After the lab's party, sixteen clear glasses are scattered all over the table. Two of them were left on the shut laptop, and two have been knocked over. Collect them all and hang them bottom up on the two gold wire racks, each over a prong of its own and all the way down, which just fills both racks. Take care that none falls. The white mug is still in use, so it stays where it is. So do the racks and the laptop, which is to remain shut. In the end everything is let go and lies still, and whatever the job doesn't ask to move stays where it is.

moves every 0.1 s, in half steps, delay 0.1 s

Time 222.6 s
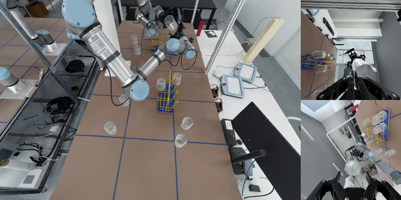C555 R546624513474495596450586491088 L541633536527501404500400499006

L493496500
L496496499
L497498498
hold
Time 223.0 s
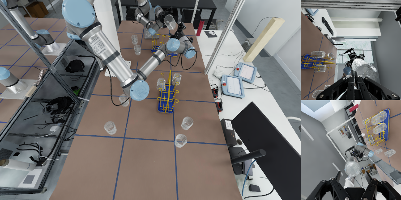C555 R546624513474495596450586491088 L540632537526500403500400500006

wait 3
R498500506 L504502488
R497500510 L507502478
R496500515 L511504466
R493498520 L513504460
R493496522 L516504457
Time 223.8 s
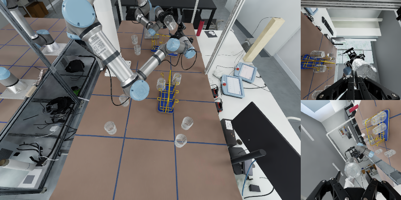C555 R546624513474495597450586491088 L540632535526500403500400500006

R493496522 L514504458
R493496522 L513504460
R493498520 L511504463
R493498515 L509504472
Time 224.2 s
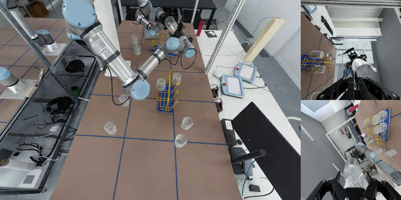C555 R546624515474495596450586491088 L542632530526500403500400500006

R494498511 L506502482
R497498508 L503502490
R496498505500500500493 L502500494
R498498503500500500493
